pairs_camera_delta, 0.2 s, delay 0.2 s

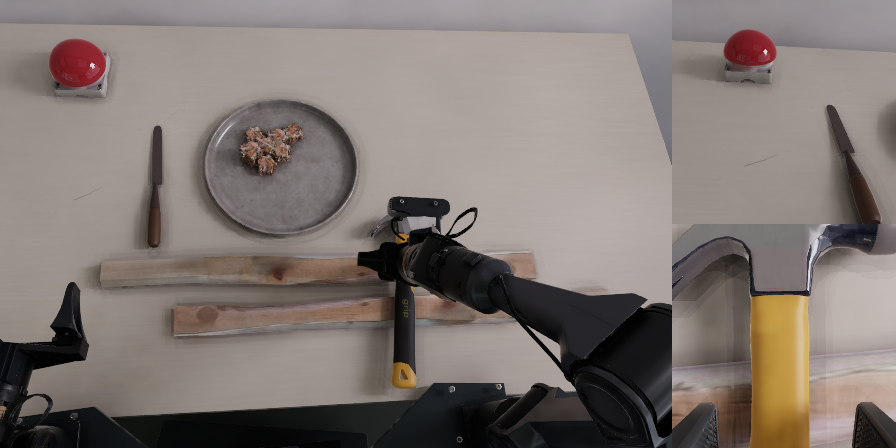R 112 59 862, -4 6 100, 100 8 4, 52. L -367 86 656, -5 -79 61, 100 -3 4, 99. Camera 854, 9 -38 -92

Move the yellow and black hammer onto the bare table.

R: position x=-2 y=+7 z=+19 rotation rx=+0.4 ry=-1.0 rz=+0.5 grip=-1
